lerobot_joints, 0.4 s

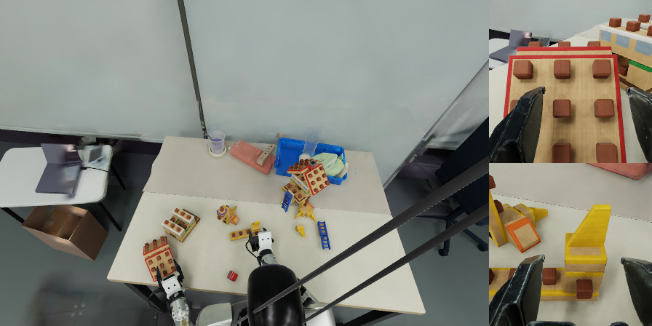R joints -19 -11 38 -10 25 26 -33, 349 6 70, 93 25 -27, 26 -96 0, 54. L joints 32 20 10 -5 -27 -27 10, 203 347 68, 87 50 3, 50 -87 -1, 54. Camera -103 78 1016, 66 -1 -75, 2 -100 3
{"right_j1.pos": -18.6, "right_j2.pos": -10.6, "right_j3.pos": 37.9, "right_j4.pos": -10.4, "right_j5.pos": 25.0, "right_j6.pos": 26.3, "right_j7.pos": -32.6, "right_grip.pos": 66, "left_j1.pos": 31.8, "left_j2.pos": 20.1, "left_j3.pos": 10.4, "left_j4.pos": -5.2, "left_j5.pos": -27.5, "left_j6.pos": -27.0, "left_j7.pos": 10.4, "left_grip.pos": 66}

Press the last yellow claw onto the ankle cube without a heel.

{"right_j1.pos": -21.9, "right_j2.pos": -9.0, "right_j3.pos": 36.7, "right_j4.pos": -2.8, "right_j5.pos": 24.7, "right_j6.pos": 22.9, "right_j7.pos": -30.1, "right_grip.pos": 65, "left_j1.pos": 31.8, "left_j2.pos": 20.1, "left_j3.pos": 10.4, "left_j4.pos": -5.2, "left_j5.pos": -27.5, "left_j6.pos": -27.0, "left_j7.pos": 10.4, "left_grip.pos": 65}
